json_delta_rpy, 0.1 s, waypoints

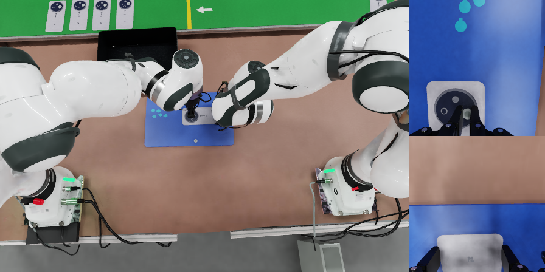R 259 -78 9, 0 28 -96, -100 -1 0, 73. L 274 26 28, -1 1 -100, 100 1 0, 12. Camera -158 -8 1029, 31 -1 -95, -4 -100 0

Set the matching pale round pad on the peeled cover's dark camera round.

{"right": {"position": {"x": -0.1, "y": 0.2, "z": 0.3}, "rotation": {"roll": 0.1, "pitch": 0.0, "yaw": 0.1}, "grip": 0.66}, "left": {"position": {"x": -1.0, "y": 0.3, "z": 0.6}, "rotation": {"roll": 0.1, "pitch": 0.1, "yaw": -0.5}, "grip": 0.02}}
